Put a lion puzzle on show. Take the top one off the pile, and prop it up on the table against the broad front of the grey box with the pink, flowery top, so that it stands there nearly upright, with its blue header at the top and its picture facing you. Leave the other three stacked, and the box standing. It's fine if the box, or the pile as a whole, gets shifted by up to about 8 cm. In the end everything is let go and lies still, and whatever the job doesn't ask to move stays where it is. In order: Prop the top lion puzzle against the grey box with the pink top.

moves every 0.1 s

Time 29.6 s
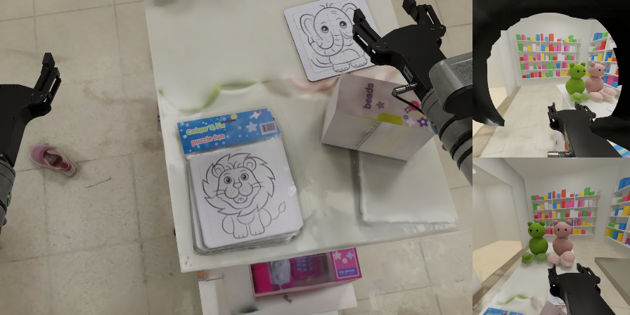C572 R544641345469528591595502532062e575659236 L436641327500528596600499501062e442658213

R489505499498494498500 L507508493502503497500
R479510498496487495500 L514516487503506494500
R473513497495489493500e522488517 L515523480503506491500e498507455
R471513496496494492500e511489517 L516522477503506491500e494504450
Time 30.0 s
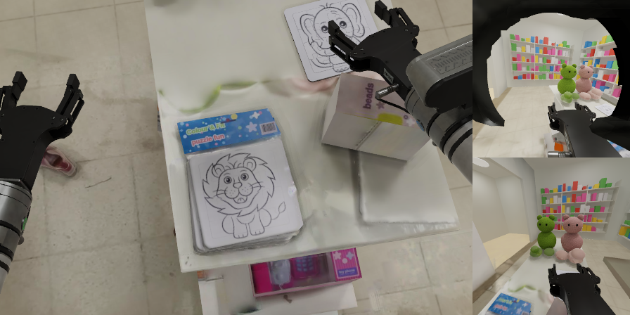C572 R535645344460536584590498544062e581655241 L444646321512523597599491490062e442661200

R470513496496494491500 L512524475502505491500
R483508498498497494500 L505515485501502494500
R482510497498499495500 L507513484500501494500e493495469
R475517495495500493500e492493514 L517512478502503493500e489491459
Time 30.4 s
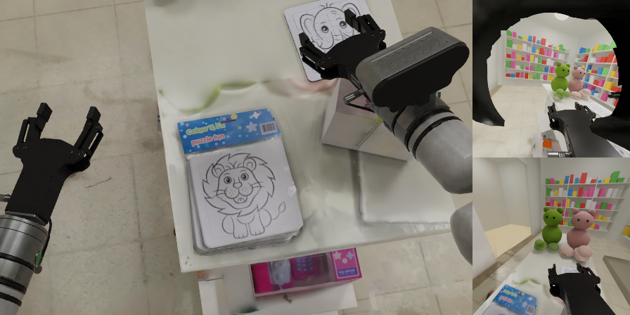C572 R526651343461544581588493547062e579653245 L450651313520518596597480484062e441660186

R467519492494499492500e491489519 L515518472501504492500
R483509497498500494500 L505512482500501495500
R487511497498501496500 L507512482499501494500
R485519495496503496500e494494510 L518510477501503492500e492485468
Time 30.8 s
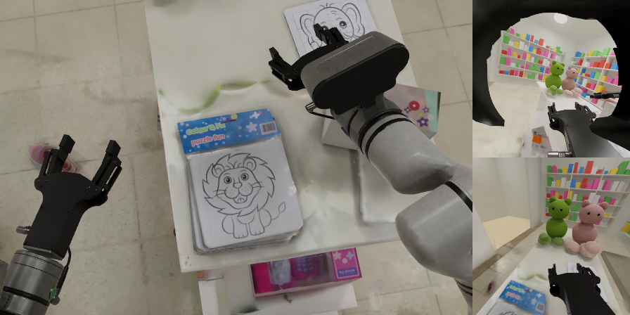C572 R519656342465550579588488546062e576651250 L455655306525516596594473480062e439657174

R480522492494502495500e494491513 L518514472500502491500e488480464
R491512498498501495500 L506511481499500495500
R494510498498502498500 L507510481498500494500
R495514495496503500500e501494507 L516509476499502492500
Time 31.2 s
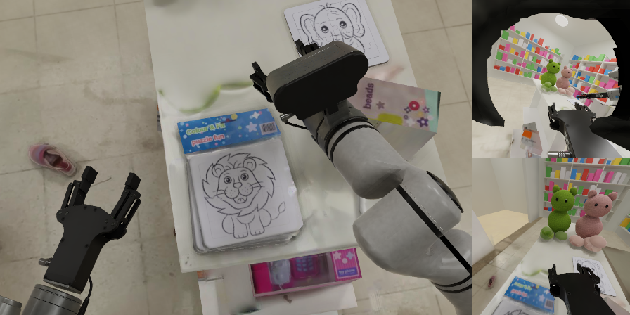C572 R513664340470557576589489544062e573649253 L463659295531512594590463476062e436651162

R493517494495503500500e503491510 L519512472498502490500
R499510499498502498500 L509509482498500492500
R500508499498503499500 L512508482498500492500
R500510498496504501500e503493507 L518508477498501491500
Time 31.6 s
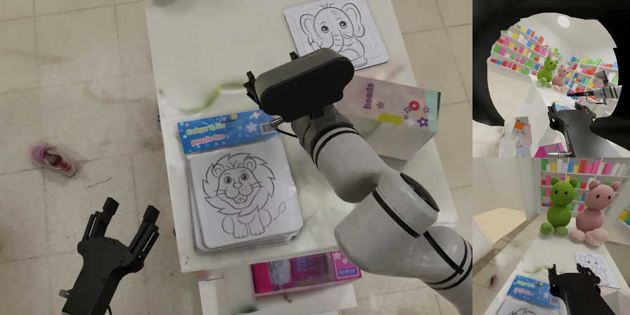C572 R511669338473561575591491540062e573647255 L469663286534511593585453475062e444647154

R498512496496503501500e507490510 L518509477497501490500
R502509500497504501500 L515509479497500492500
R502509499496505502500 L516509478497501492500
R500509497495505503500e501493507 L514508481498501493500
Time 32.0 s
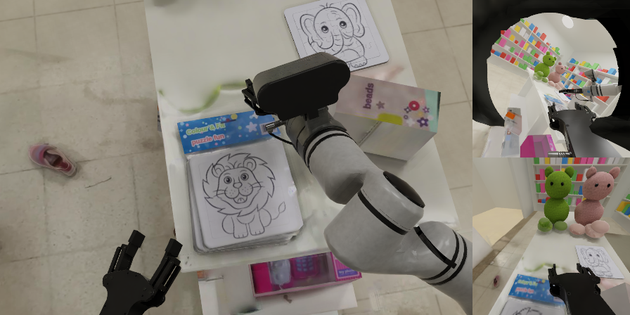C572 R512672337475564573593495536062e574645257 L475665278537511592579444475062e454644149

R499507498495505504500e504490510 L511508485498500494500
R502505501496505504500 L509506489498500495500e505492492
R501505500495506504500 L507505491498500496500e500492493
R500506498495506505500e501492507 L505505492498500497500
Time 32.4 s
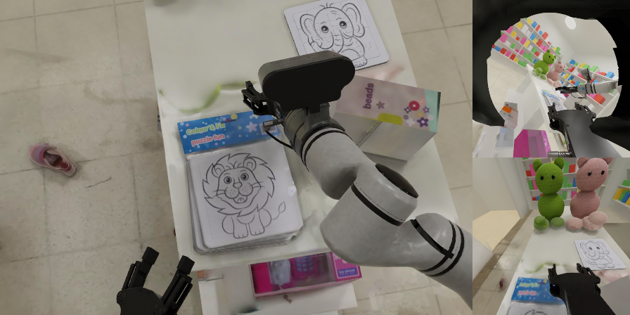C572 R512675337477567570596504527062e574643259 L479667273538510592574438476062e457641146

R498506497496505505500e505491508 L504504493499500498500
R502504501497505504500 L504503494499500498500
R501504500496505505500 L504503495499500497500
R499505498496505505500 L504503496e496497497
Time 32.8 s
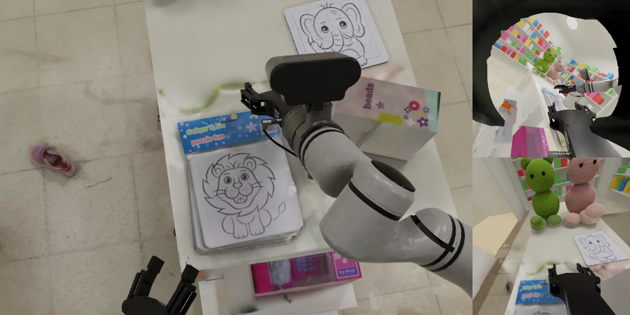C572 R511677336477570568597515518062e575641261 L481669270539510592572435477062e459639145

R499507498496506505500e503496503 L504503496499500498500e495496497
R501505499497504503500e506492506 L503504495
R501500502 L503503495499500498500
R501499502 L504503495499500497500
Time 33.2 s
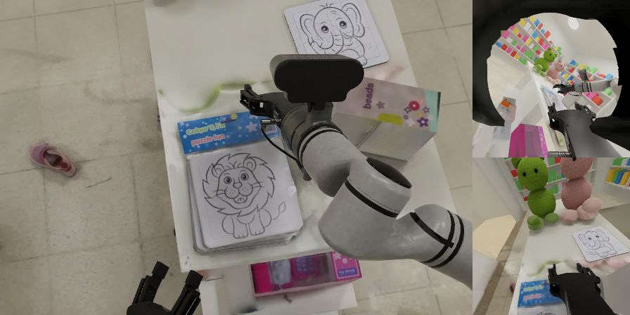C572 R511679336477571567597519514062e576639262 L482670268539510591571433477062e458638144

L504503496
Re505494504 L502501498
Re505494504 Le495499499
R500498501 Le494499499
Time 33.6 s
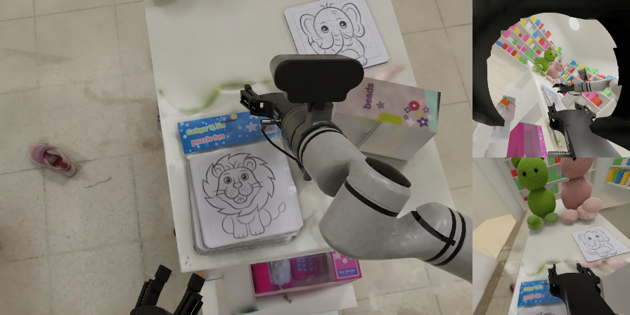C572 R511679336477571567597519514062e577638263 L483670267539510592570432478062e458638143

hold
hold
hold
hold
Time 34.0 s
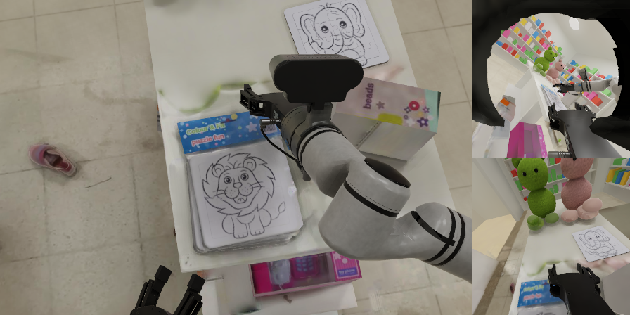C572 R511679336477571567597519514062e577638263 L483670267539510591570432478062e458638143

hold
hold
hold
R497505500 L504506496497501494460
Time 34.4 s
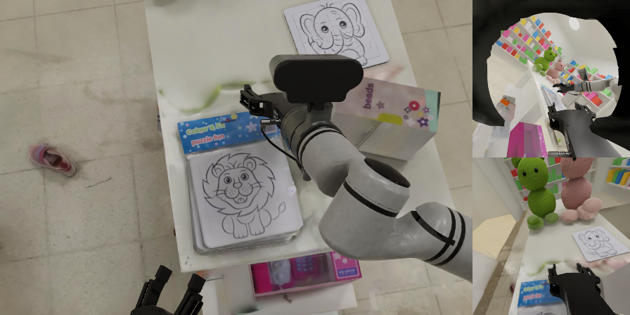C572 R511679336477571567597519514062e577638263 L483670267540510591569431478056e457638143

R495511499 L508511493495502488460
R494512498500499500500 L509515492495503485473
R496512498e503498501 L509514493495503485491
R500510496e506496502 L509513494495502485500
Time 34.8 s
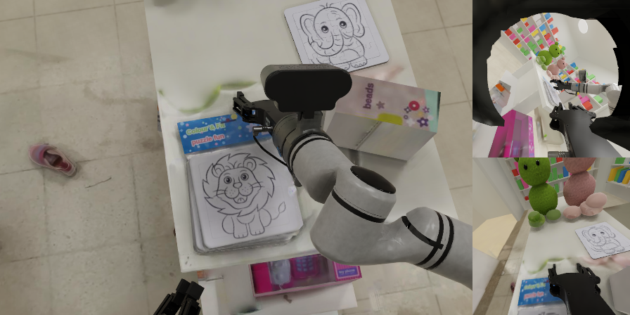C572 R509683335476570567597519515062e576639263 L487675264545509589552416482023e455639145

R503507496 L509512495495502485500
R504506493 L509511496495502485500
R505505490 L508510498495502485500
R505505486e508497501 L508509499495503485500
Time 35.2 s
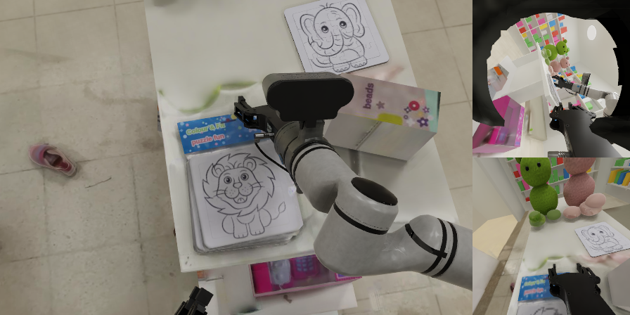C572 R509683332476569568597519515062e578639262 L490680262549506587532406489023e452642147

R506505483e509495502 L508508500495503485500
R507505483 L508507501495502485500
R507505484 L508507502495502485500
R507505484 L507506503495502485500
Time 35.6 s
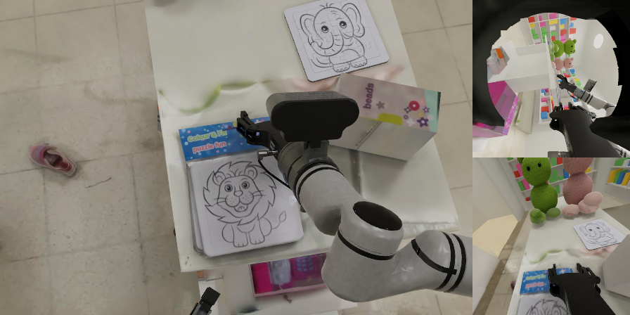C572 R510683326476570568597519515062e581638262 L493683263552502585510401496023e450646151

R507505483 L507505504495502485500
R506505483e507495502 L506503506497502492500
R506505483e507493504 L505501507
R507505483 L504499507
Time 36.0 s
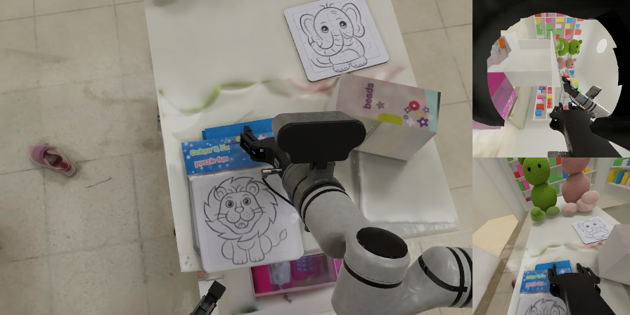C572 R511683320476569568597519515062e583637262 L495684265554501584501400500023e448648154

R507505483 L505499507
R506505487 L504499506
R504505490e503493504 L503500505e494502504
R503498494e502486509 L503500504e493502504
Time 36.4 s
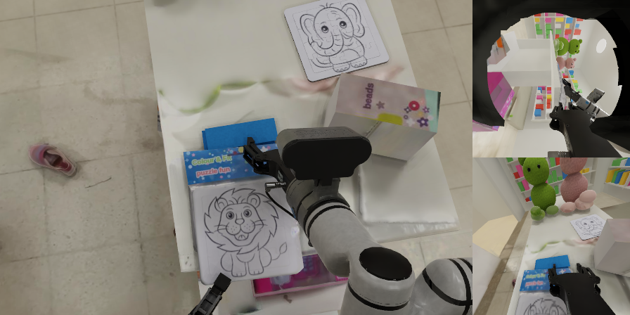C572 R512683316476570568597520514062e583636263 L497683267554500584500400500023e448649155

R503491496 L502501503
R502486498 L500501502
R500484499
R500488498
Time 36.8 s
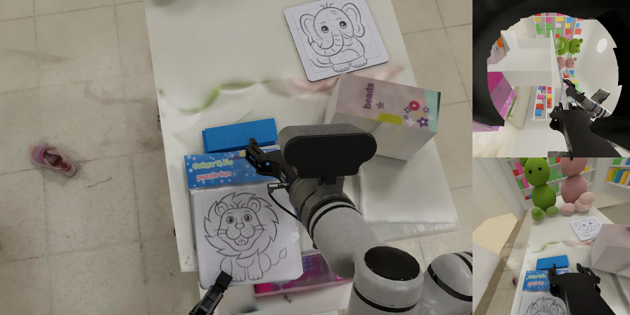C572 R513679315476571567597519514062e583633265 L497683268554500584501400500023e447650156

R500490499e500488507
R501492499e501487507
R501491500
R501492500
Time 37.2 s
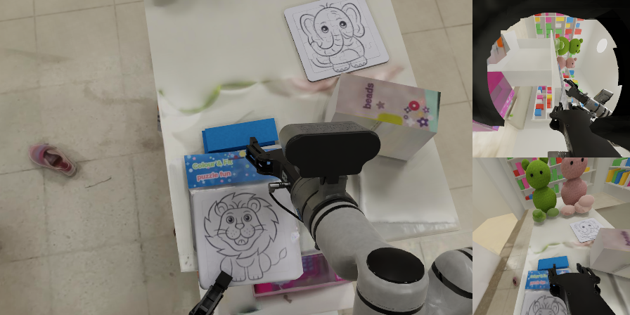C572 R513675314476571567597519515062e582629268 L497683268554500584500400500023e447650156

R500492500 Le493500501
R501494500 Le493500502
R501497500 L501501499
hold
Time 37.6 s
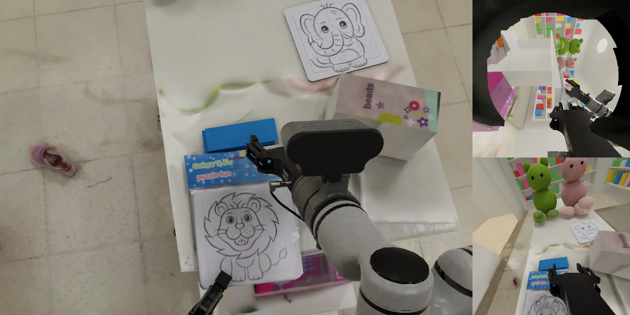C572 R513674314476571567597519515062e582628268 L497684268554500584500400500023e445649156

hold
hold
hold
hold
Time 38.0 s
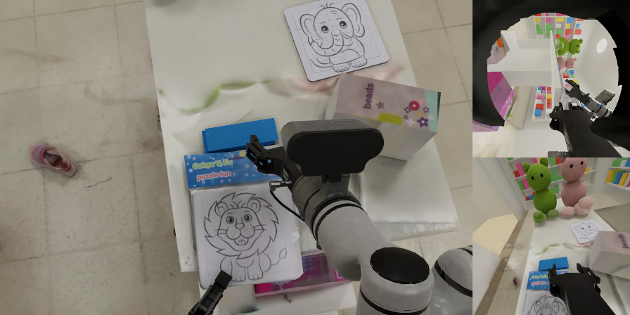C572 R513674314476571567597519515062e583627268 L497683268554500584500400500023e445650156

hold
R498495498497495502468 L501501502500500500478
R497490496495491503468 L501501505500500500478
R501485496495491504479 L501500505500500500489
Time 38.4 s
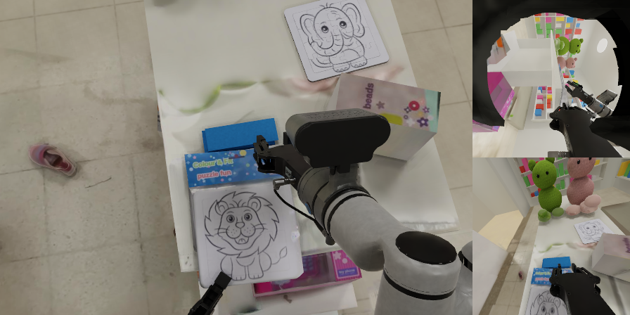C572 R512670312468573561595523523032e588625268 L497684269554500584501400500003e445650157

R502483495494490505495 L501499504
R505479494495489506500 L501499503
R508477493495489506500 L501499502
R511475492495489506500 L500495500504503501498
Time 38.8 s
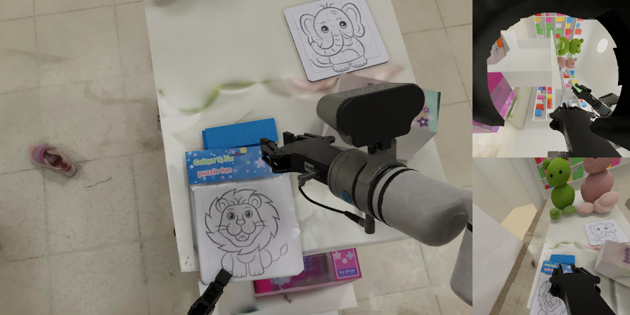C572 R512661309451573548587533538030e602618263 L498683270555500584501400499003e444650158

R514473493496489507500 L500490499508507503498
R517473494496489508500e534491476 L499485498511509505498
R519473494496490508500e528495476 L499481498511510505498
R519473493496490509500 L498478498511510505498
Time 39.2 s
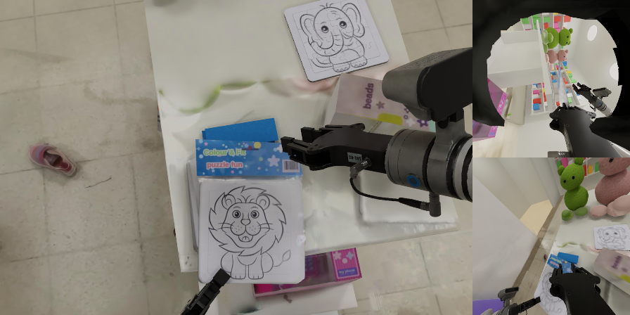C572 R518648305435568535573543553030e614614254 L497677269565492576505401484003e437652164

R519472493496489509500 L497476498512511505498
R520472494496490509500 L497474500513511505498
R520472494496489509500 L497472502513512505498
R519474493496489510500 L497470504514512504498
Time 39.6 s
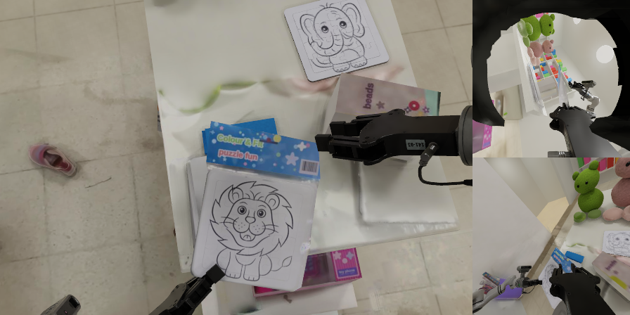C572 R524637302423561521558551563030e618613249 L496668269575484564508406468003e429652171

R518473493496489510500 L497470505514512505498
R516475493497488510500 L498470506514513505498
R513474494498488510500 L497469506514513504498
R510477493497489510500 L497471507514513504498
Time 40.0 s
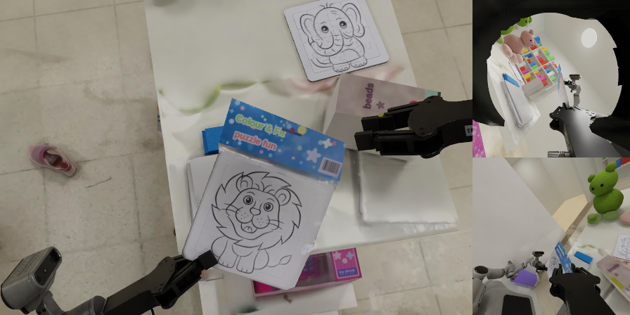C572 R532625298412548503536561571030e616613252 L494654272587477543504416446003e419650188

R509478492498489510500 L498472506514512504498
R505482493498489509500 L498474507514512504498
R502485493498489509500 L498476506514512503498
R497490493499489508500 L499479506513511503498
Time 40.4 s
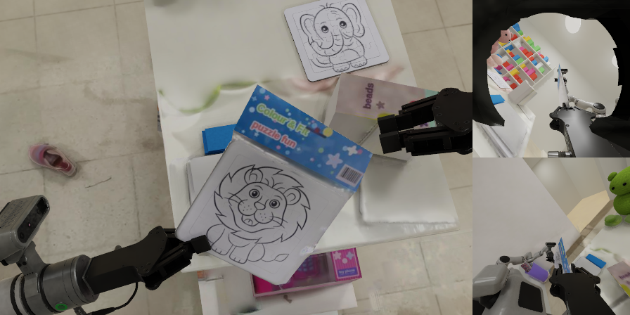C572 R534618295408536488515564575030e612612257 L493644274594474523498428430003e415647205

R493493493499490508500 L500483504512510503498
R485499494498494505500 L500490502507506502498
R482505495 L500496501
R485506496
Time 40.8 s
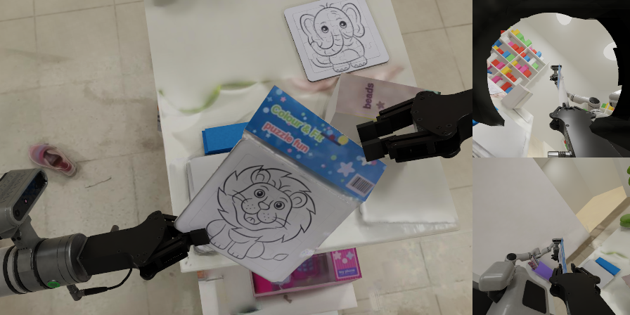C572 R529618293407531481506566575030e608614260 L493641275596475514494434425003e416644214

R488505497
R490505498
R491505498
R493504499
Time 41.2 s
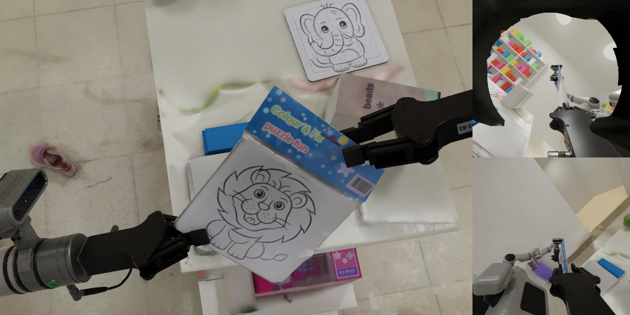C572 R525619292407531481506566575030e607616260 L493641275596475514494434425003e416644214

R493504499
R493504499
R493504499
R495503500
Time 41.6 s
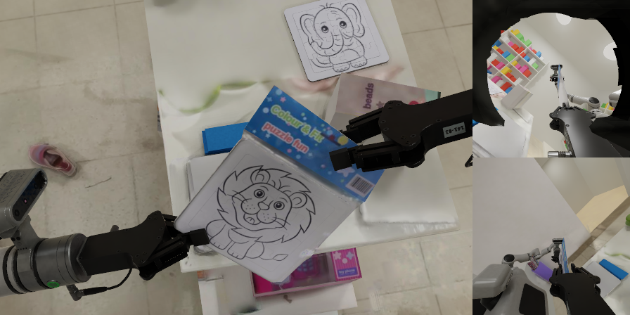C572 R522620291407530481506566575030e607618260 L493641275596475514494434425003e416644214

R498503500
R499502500
hold
hold
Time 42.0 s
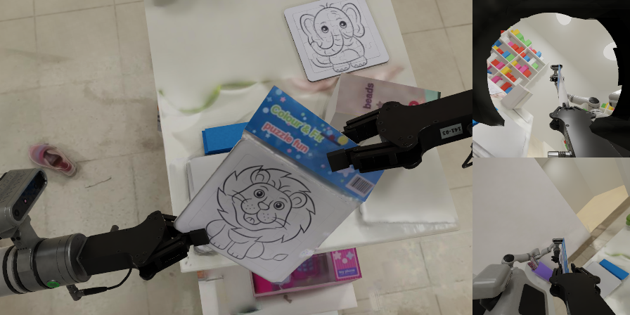C572 R522620291407530481506566575030e607618260 L493641275596475514494434425003e416644214

hold
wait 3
R500500500500500500470
R500500500500500500470
R500500500500500500483
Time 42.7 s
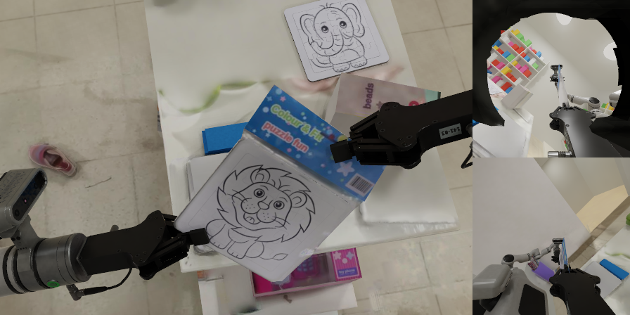C572 R522620291407530481506566575003e607618260 L493641275596475514494434425003e416644214

hold
L501500500500500500518
L501500500500500500518
L500500500500500500513
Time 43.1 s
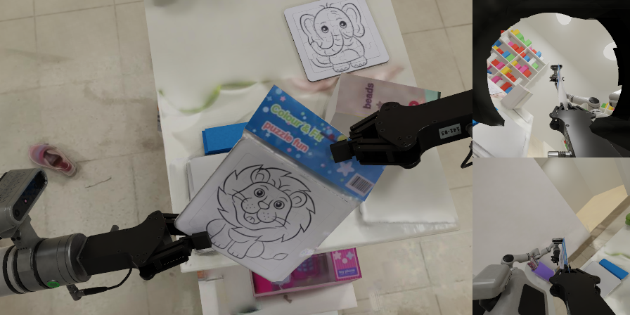C572 R522621291407531481506566575003e607618260 L493641275596475514494434425018e416644214

hold
hold
hold
hold
R505498501 L488502496500500500531
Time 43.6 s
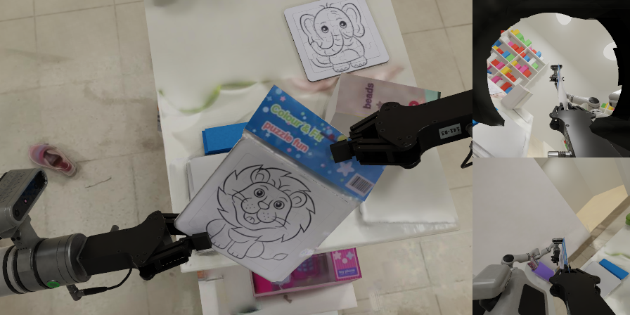C572 R522621291407531481506566575003e607617260 L493641275596474514493434425025e415644214

R510497502 L477504492500500500531
R521501508503500496497 L475500487500499500519
R529505513506500492497 L479497483
R523504511505500493497 L486497485
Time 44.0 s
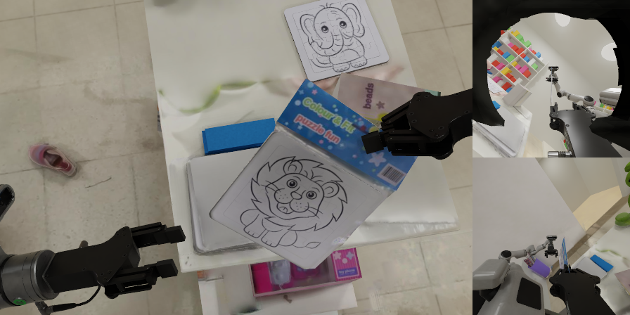C572 R531622294409537482510562577003e608612261 L484641270596474515494435425049e412642210

R520509513505499493497 L491494485
R522517517506499491497 L493490482
R521516518505500491497 L493491482
R519515516506499490497 L496496490
